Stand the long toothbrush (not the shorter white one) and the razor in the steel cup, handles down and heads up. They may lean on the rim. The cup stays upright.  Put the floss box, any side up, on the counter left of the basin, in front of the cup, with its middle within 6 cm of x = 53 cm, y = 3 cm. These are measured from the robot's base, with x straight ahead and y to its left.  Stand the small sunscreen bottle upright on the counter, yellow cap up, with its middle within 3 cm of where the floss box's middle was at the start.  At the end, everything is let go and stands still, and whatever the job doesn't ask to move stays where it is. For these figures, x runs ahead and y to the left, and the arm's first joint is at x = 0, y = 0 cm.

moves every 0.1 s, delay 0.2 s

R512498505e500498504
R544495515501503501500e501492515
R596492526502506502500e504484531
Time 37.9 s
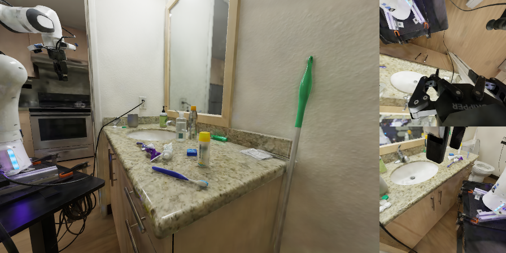C508 R315474466499598518420488559088e315408334

R656492528502509502500e510477549
R630494522501507502500e509479544
R660501506500509501500e518477553
R608502502500506499500e515484539
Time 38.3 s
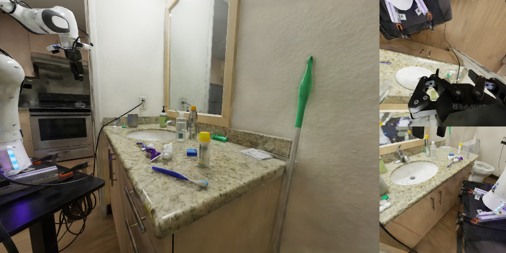C508 R348472471498598521426484566088e317405340

R646507478500509497500e522484542
R605505481499506497500e517489530
R640512451498509496500e525489534
R600509462498506497500e520492525
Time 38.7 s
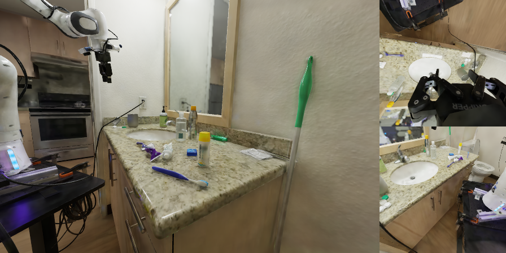C508 R387475466500598521434484573088e321400351

R620515436497508496500e525493527
R617517423495508495500e526494525
R588512440496506496500e521496519
R564509452496504497500e517497515
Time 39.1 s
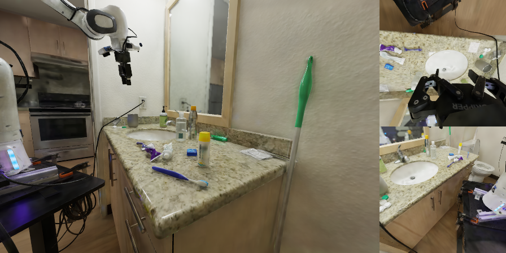C508 R421479448504598519441487580088e327398358

R534503479497501497500e511498510
R518499493498499497500
R511497499499498497500
R508497499499498497500
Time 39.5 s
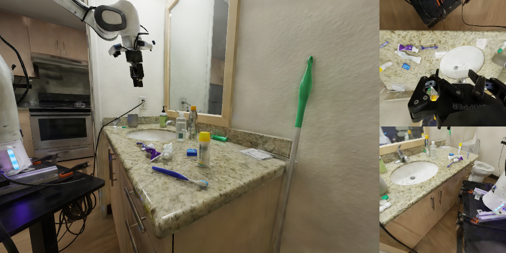C508 R434482436506598517445489583088e331398361

R508497499499498497500
R507497499499498498500
R506498499
R505499499
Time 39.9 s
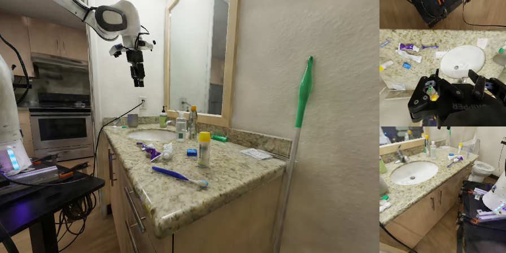C508 R436482436507598516444490582088e331398361

R503500499
R502500499
hold
hold
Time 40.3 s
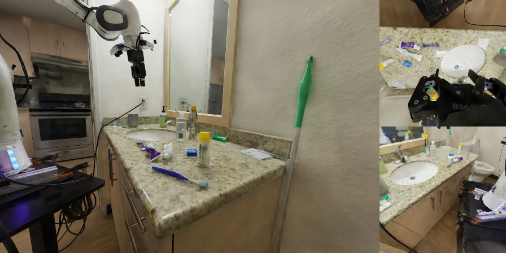C508 R436482436508598516443491582088e332397362

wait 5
R501504497500503502500e501500502
R506517490500512507500e508499511
R512535480500525515500e520498524
R516555471501541524500e535499536
R520572464501553532500e553503543
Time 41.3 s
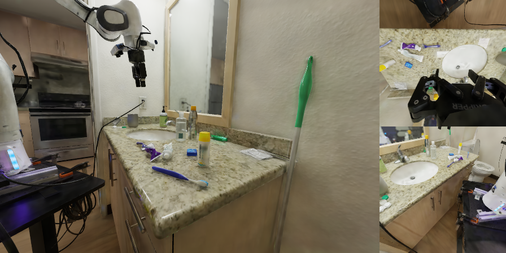C508 R439485433505599515450489586088e334397365

R521584461502562537500e570509543
R521589460503567541500e582516536
R518589461503568543500e589524525
R516582465504566543500e588530511
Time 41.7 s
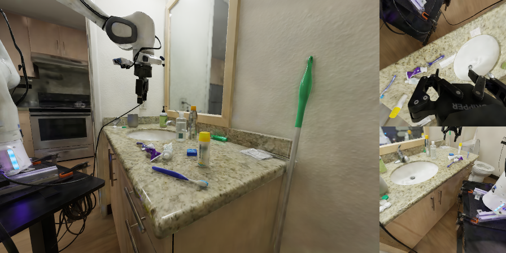C508 R444508418483596521509480598088e349399373

R513570473506560540500e579533498
R510553484506549533500e564531490
R508533496505535524500e544523490
R505513507503521516500e524514494
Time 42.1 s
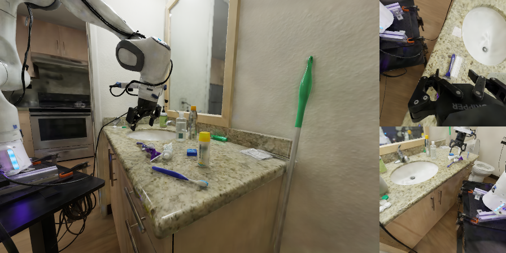C508 R448535401467584543573493568088e371407375

R503498515502512509500
R502491518502507506500
R500489517502505504500
R498491514502505504500
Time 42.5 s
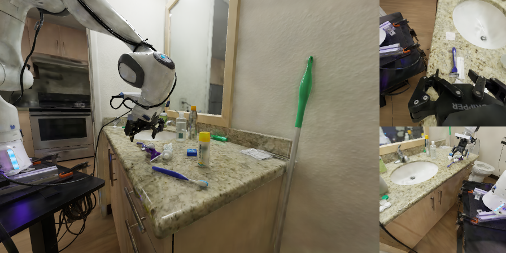C508 R449539401465581548580499560088e378411374

R497492511502505504500
R497494508501503503500
R498495505
R499497502
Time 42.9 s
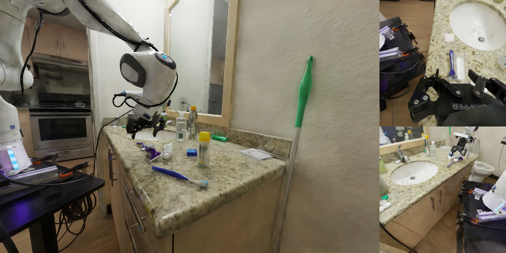C508 R449537404464579550581500558088e378411374

R499498501
hold
hold
hold
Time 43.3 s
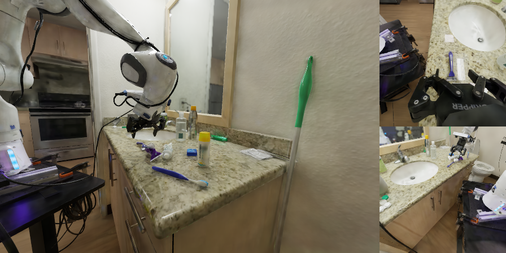C508 R449537404464579550582501557088e378410374

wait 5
R495509505500500500460
R492517510500500500460
R491524513500500500460
R492530514500500499460
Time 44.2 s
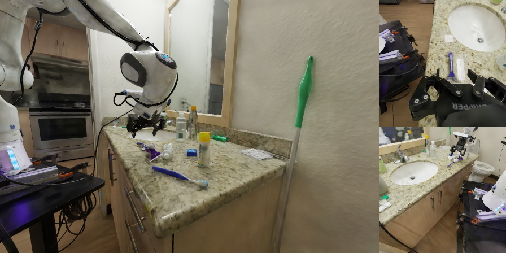C508 R448537405463578551582501557074e378411374

R496529511499500498470
R498526508499499498479
R501521505499499497490
R503517503500499497500
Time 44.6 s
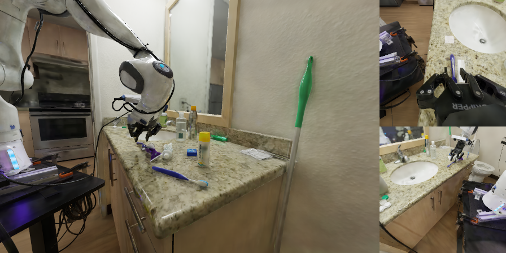C508 R444543409463578551582502557034e379411375

R504514502500499497500
R504512501500499497500
R504511501500498497500
R504511501500498497500
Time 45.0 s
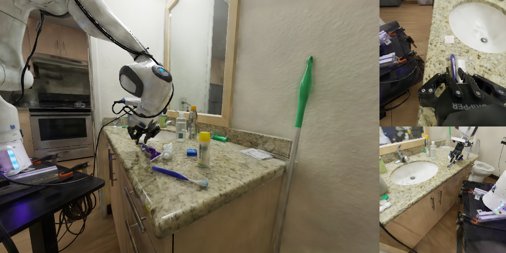C508 R444544410463578551583503556034e380412375

R504511501500498497500
R504511501500498497500
R503510500500499497466
R502507500500499498466
R502503499500500499469
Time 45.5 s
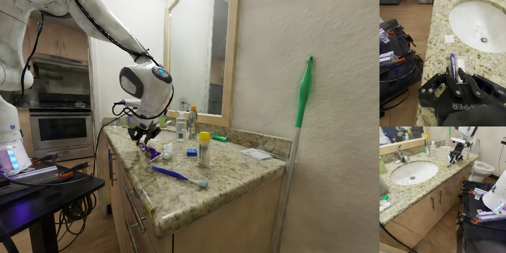C508 R445547410464578551582500557025e381412376

R501500499500500500479
R501499498500500500488
R501499498500500500488
R501499499500500500488
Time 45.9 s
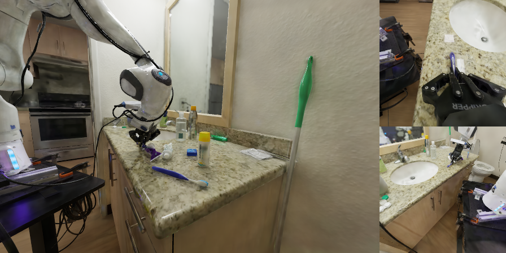C508 R445547410464578551582500558012e381413376

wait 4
R499494501
R498489502
R497482504
R495475506
R490464514500497499490
